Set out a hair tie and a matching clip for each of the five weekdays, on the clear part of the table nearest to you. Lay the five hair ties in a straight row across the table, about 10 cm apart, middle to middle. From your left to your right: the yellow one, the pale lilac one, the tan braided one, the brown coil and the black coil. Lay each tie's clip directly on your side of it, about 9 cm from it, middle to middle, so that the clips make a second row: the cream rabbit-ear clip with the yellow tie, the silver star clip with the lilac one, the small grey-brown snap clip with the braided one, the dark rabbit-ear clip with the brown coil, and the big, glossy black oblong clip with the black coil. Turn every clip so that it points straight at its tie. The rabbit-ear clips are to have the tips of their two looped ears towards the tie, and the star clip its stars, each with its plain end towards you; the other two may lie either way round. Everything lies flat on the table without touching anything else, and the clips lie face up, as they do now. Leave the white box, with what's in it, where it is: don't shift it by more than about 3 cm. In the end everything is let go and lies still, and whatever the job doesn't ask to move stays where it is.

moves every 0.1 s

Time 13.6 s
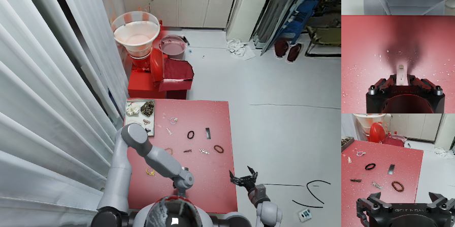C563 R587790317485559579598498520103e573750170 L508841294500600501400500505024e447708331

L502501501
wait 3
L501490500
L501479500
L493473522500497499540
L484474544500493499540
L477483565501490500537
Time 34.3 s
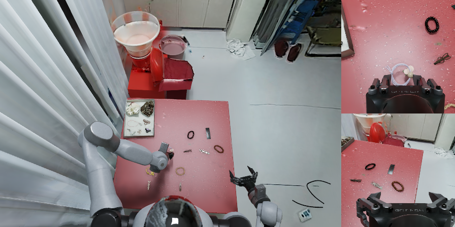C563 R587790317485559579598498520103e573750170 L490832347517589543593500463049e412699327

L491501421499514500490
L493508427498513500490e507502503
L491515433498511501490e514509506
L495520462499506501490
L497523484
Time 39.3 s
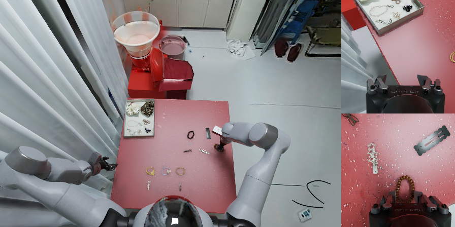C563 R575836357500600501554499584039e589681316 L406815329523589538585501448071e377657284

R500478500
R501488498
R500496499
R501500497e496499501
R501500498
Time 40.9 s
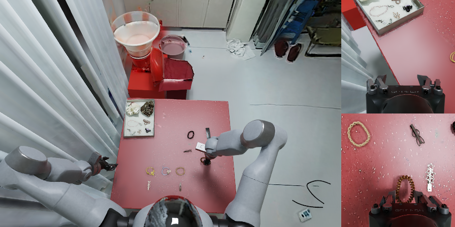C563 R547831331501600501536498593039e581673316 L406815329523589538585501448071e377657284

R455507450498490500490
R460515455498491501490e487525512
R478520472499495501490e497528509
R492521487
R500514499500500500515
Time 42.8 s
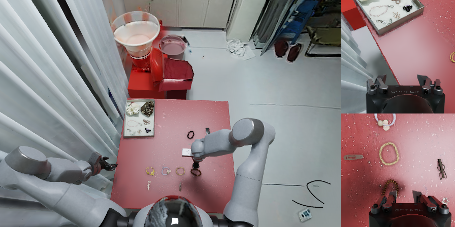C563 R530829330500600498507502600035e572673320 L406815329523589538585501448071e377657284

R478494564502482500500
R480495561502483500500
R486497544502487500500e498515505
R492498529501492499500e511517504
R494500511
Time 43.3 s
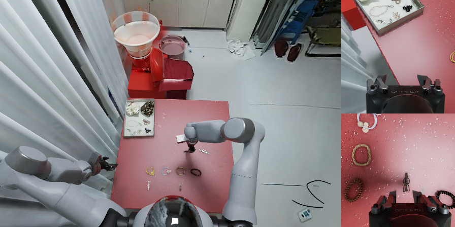C563 R523827352501600499483501599035e566677322 L406815329523589538585501448071e377657284

R496499506
hold
hold
hold
R495506499
R492512498
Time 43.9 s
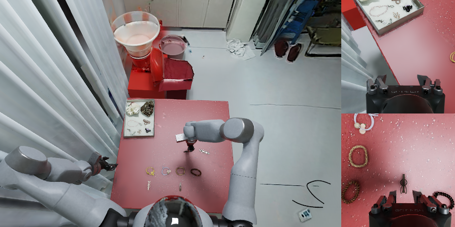C563 R522828352500600499483501599035e566680323 L406815329523589538585501448071e377657284

R486522497e502527506
R483529497501499501500e502535507
R486526495
R493518497
R496509501
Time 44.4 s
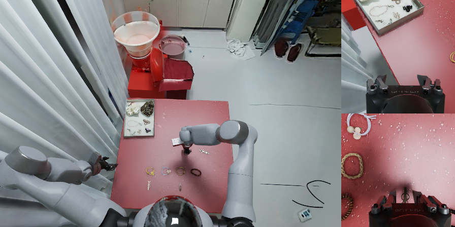C563 R517839351500600500482500598035e565691325 L406815329523589538585501448071e377657284

R498505501e504510501
R499502502500500500465e507509500
R499502500500501500465
R500502500500500500476
R500501500500500500495
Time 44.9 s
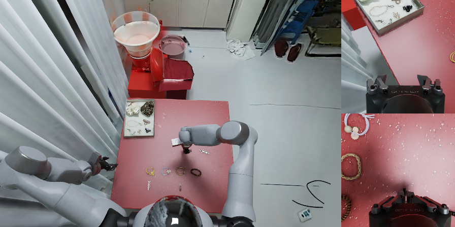C563 R516840352500600500482500598006e567693325 L406815329523589538585501448071e377657284

R499492500500500500495
R500483500500500500495
R500476501
R500475501e511485496
R499485500e509493498
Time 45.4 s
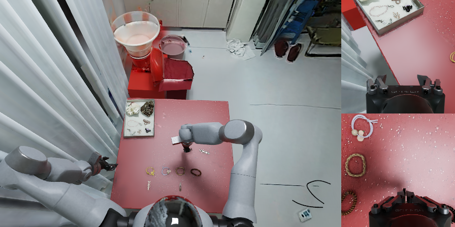C563 R516832352500600500482500598006e569688324 L406815329523589538585501448071e377657284

R499495500
hold
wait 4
R502500492500495500495
R504500484500490500495
R510500465499480500495
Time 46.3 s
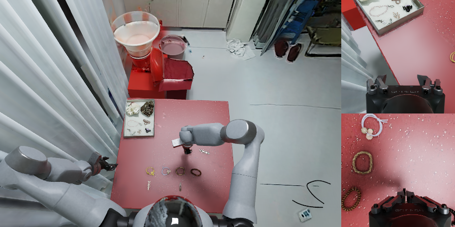C563 R517831347500600501471499596006e570686323 L406815329523589538585501448071e377657284

R514500452500471500495
R518500439499466500495e513487494
R519500433498464499495e515491495
R519500431498464500495
R518499431498463500495
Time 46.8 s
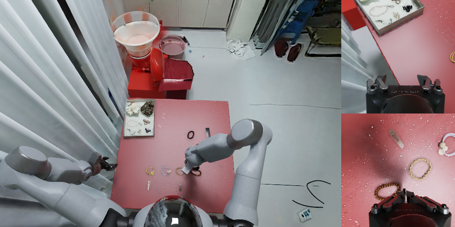C563 R525832318499600502420498559006e573680321 L406815329523589538585501448071e377657284

R520499432498463499495e501497499
R520499432498463499495e503505501
R517509438498470500495
R515517446498474499495
R509520469498486499495e501531506
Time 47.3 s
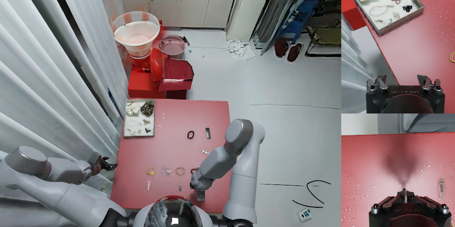C563 R532835290500600501400500507006e569683323 L406815329523589538585501448071e377657284

R504519487498497499495e521533502
R500513499500502500519
R499506500500500500519
R500501500500500500515e513508498
Re514507497
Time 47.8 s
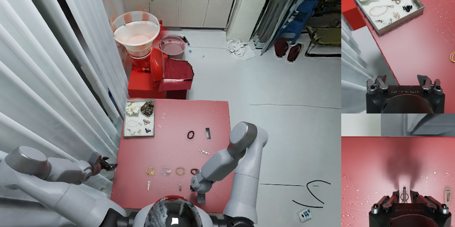C563 R533839289500600501400500506023e575691323 L406815329523589538585501448071e377657284

R499501498
R499501499
hold
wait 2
R500492500
R500483500
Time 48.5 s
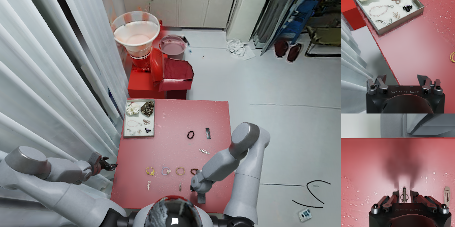C563 R533838289500600500400500506023e578690322 L406815329523589538585501448071e377657284

R498475518500502500535e526480489
R497472535500504500535e533475485
R494481558501507501526
R494492569502508501508
R496497576503510500500
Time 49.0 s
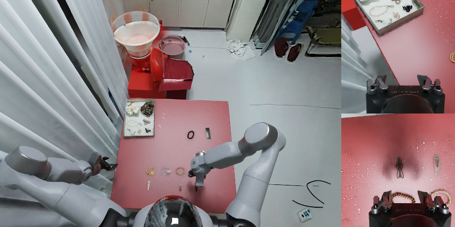C563 R532829310500600499401500515058e586682317 L406815329523589538585501448071e377657284

R496497574502510500500
R495497575501509500500e503508501
R496497575502508500500e500512503
R495498573502509501500
R496498571501509500500
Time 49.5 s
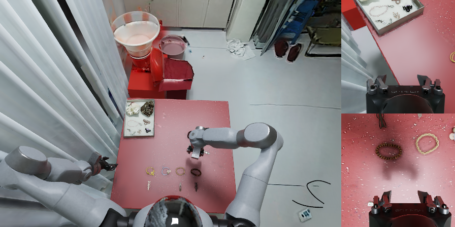C563 R531828345500600499405500530058e585686318 L406815329523589538585501448071e377657284

R495498572501509500500
R495498573501509500500e483524509
R496498569501509500500e482527509
R495499564501509500500
R496499547501506500500
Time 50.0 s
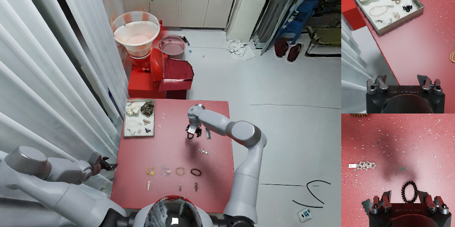C563 R530827377500600499410500543058e576696323 L406815329523589538585501448071e377657284

R497499532502504500500
R499500514
R498500504
hold
Re502504500
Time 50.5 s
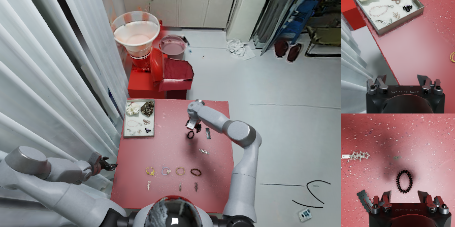C563 R529827383500600501411500546058e573698324 L406815329523589538585501448071e377657284

Re502504500
hold
hold
hold
R500506499
R499512498
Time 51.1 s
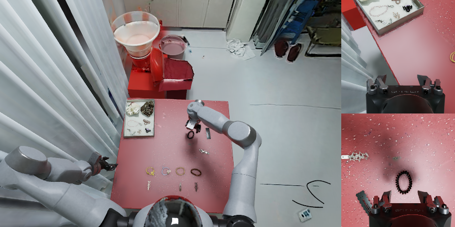C563 R529828383500600500411500546058e573700324 L406815329523589538585501448071e377657284

R498523495499502500500
R496530494
R497526495
R498518497500501500500
R499508500501501500460
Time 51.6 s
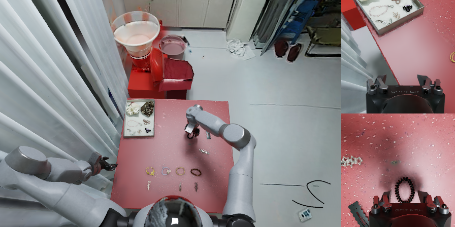C563 R528839381500600500412500548053e570707324 L406815329523589538585501448071e377657284

R499504500500500500460
R499502500500500500460
R499502500500500500460
R499493499500500500460
R499485499500500500460
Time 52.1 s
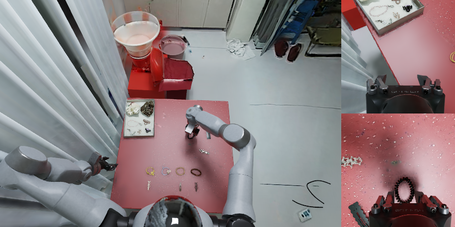C563 R528838381500600500412501548042e570707324 L406815329523589538585501448071e377657284

R499479500
R499477501
R499486500
R498495500
hold
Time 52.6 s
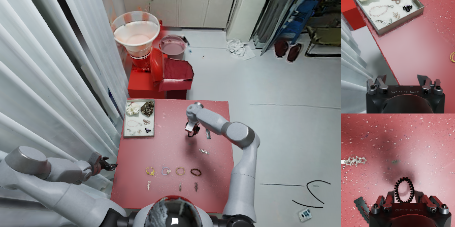C563 R528831381500600500412500548042e574701324 L406815329523589538585501448071e377657284

hold
R504500491500501500490
R508500482500502500490
R518499463500504500490
R525499449500506500490
R530500436499507501490
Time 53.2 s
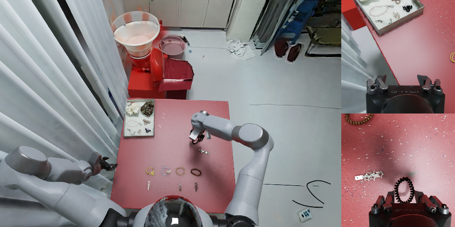C563 R536831366500600501417500556042e586696319 L406815329523589538585501448071e377657284

R530500433499507501490
R531499430498507500490
R530499431498507500490
R530499432499507501490
R530499432499507501490
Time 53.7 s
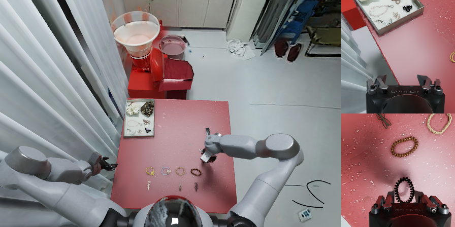C563 R552832333500600501426500567042e607691306 L406815329523589538585501448071e377657284

R526506438499506501490
R522513446499506501490
R513518468499503500490
R504520486
R500513499500500500514
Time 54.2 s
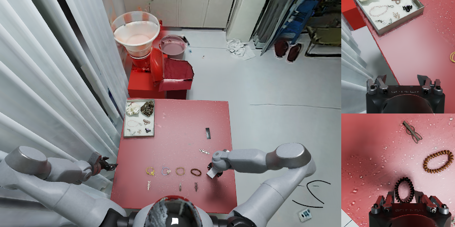C563 R559839315500600500430500572042e616694298 L406815329523589538585501448071e377657284

R501506501500500500512
R500501502500500500510
hold
hold
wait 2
R499491500
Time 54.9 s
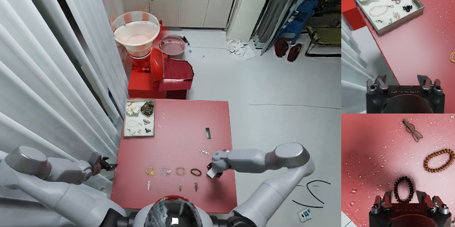C563 R559839315500600499430500572052e615694298 L406815329523589538585501448071e377657284

R499482500
R498474514501513500482
R497472525501525500482
R496481538502533500487
R497491543502537500500
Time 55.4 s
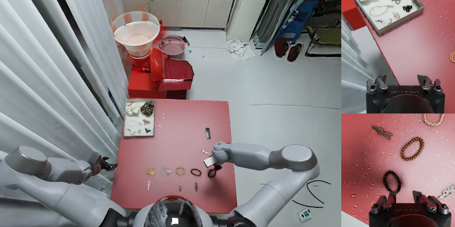C563 R558829325500600499463501593035e617692296 L406815329523589538585501448071e377657284

R498497543501538500500
R498497543501539500500
R499497542501537500500
R498497540501535500500e459461533
R506496534502525497500e464466526
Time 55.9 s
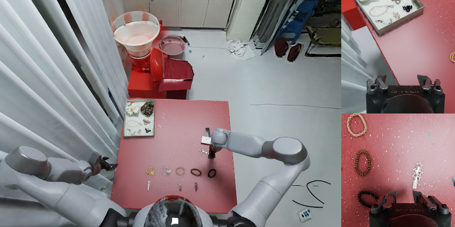C563 R556828343498600499527502596035e610690303 L406815329523589538585501448071e377657284

R508496527502517497500e476479515
R506498513501507498500
R504500505
R502500501
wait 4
R500506501
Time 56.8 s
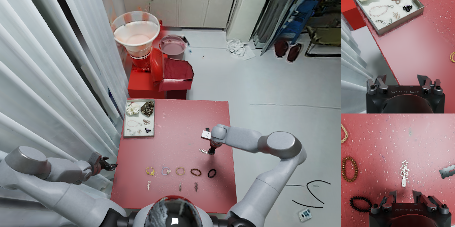C563 R558827348500600500537500593035e604686307 L406815329523589538585501448071e377657284

R498512502500501500500
R495523501500502500500e482507514
R493529502500503500500e476509517
R498525501
R500519500
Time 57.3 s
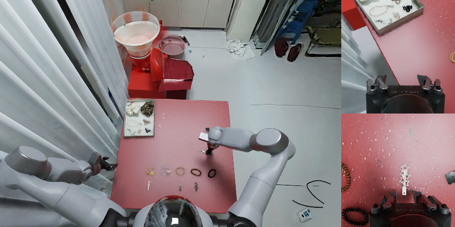C563 R556838349500600500539500592035e598690313 L406815329523589538585501448071e377657284

R500511500e484498509
R499506499e481491509
R503501502500500499465
R503501501500500499465
R501501501500500500476e484491506
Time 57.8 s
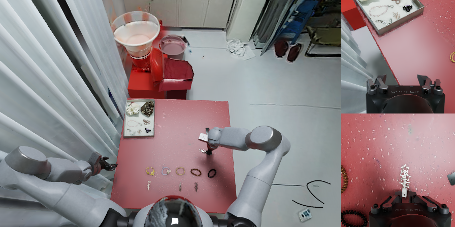C563 R555840349500600500540500592015e593688315 L406815329523589538585501448071e377657284

R500501500500500500486e480488507
R502492500500499499486
R502483500500500500486
R500477500
R500477499e490474497
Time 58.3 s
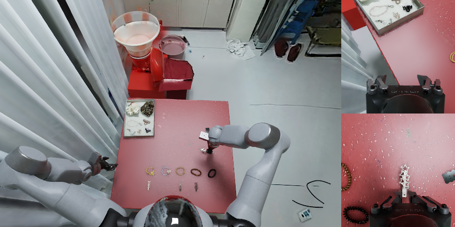C563 R555833350499600500540500592015e589681316 L406815329523589538585501448071e377657284

R500487498e488482500
R501496500
R501501498
hold
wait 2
R491500492499504500490
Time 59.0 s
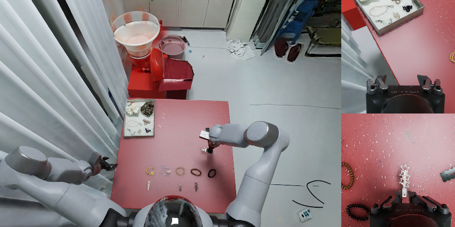C563 R555831349500600500541500591015e586677316 L406815329523589538585501448071e377657284

R483500485499508500490
R465500470498515501490
R453500458497521502490e488501505
R444501449496523503490e483503507
R443500449497524502490
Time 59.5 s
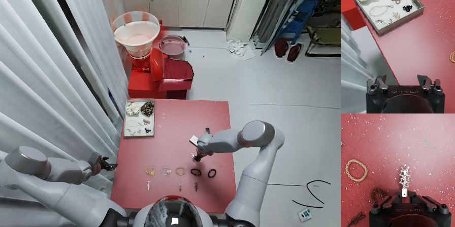C563 R535831333497600498572504570015e582679318 L406815329523589538585501448071e377657284

R441500447497525503490
R441500446497524503490
R442500447497524503490
R442499447497525503490e502550507
R442499446498525504490e504563505
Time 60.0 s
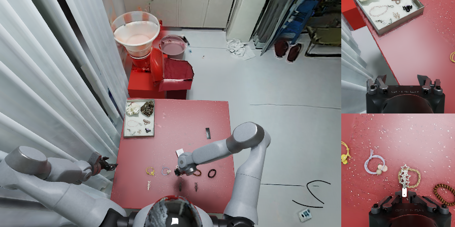C563 R506832310492600499596508527014e577694322 L406815329523589538585501448071e377657284

R439500443497526506490
R443505447498523504490
R448510452498521504490e476572496
R470516470498511502490e494561490
R490522486498503501490
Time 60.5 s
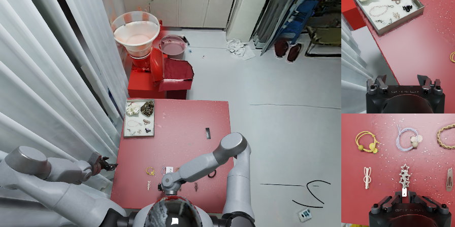C563 R483837290485599500599515494014e570722322 L406815329523589538585501448071e377657284

R499515502500501500514
R501506501500500500512
R500501501500500500509
hold
hold
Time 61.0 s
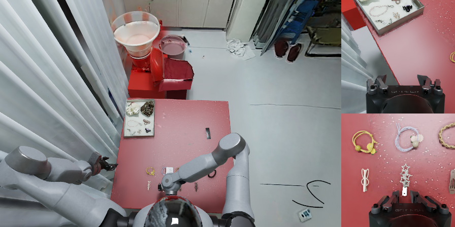C563 R483839291485599501599515494025e570723322 L406815329523589538585501448071e377657284

hold
R500491500
R500481500
R513475519501499500517e527487497
R528475537502499499517e544480493
R540484553502501498512
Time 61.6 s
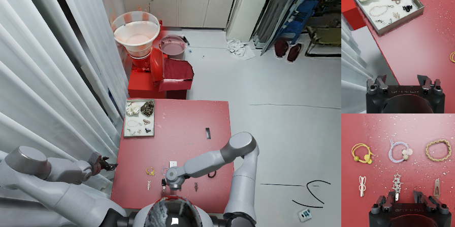C563 R491831299487599501599513496039e580717320 L406815329523589538585501448071e377657284

R542492557503500498500
R546497561503500497500
R547498560503500497500
R547498562503500497500
R548498561503500497500
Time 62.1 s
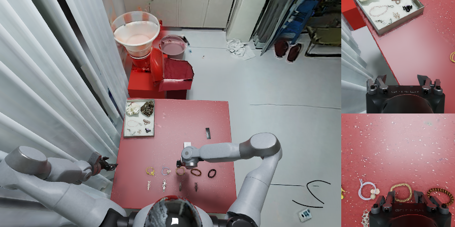C563 R514829327491600504600509500041e597705314 L406815329523589538585501448071e377657284

R548497562504500498500
R548497561503501497500
R549497561503501497500
R547497563504500497500
R549498561503501497500
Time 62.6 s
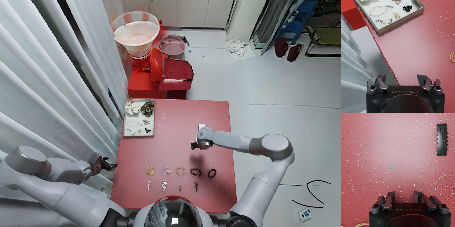C563 R538828355496600508600504502041e603699310 L406815329523589538585501448071e377657284

R548497561503500497500
R548497559503500497500
R546497556503501498500
R533498541502501498500e487488508
R523500527e484485510
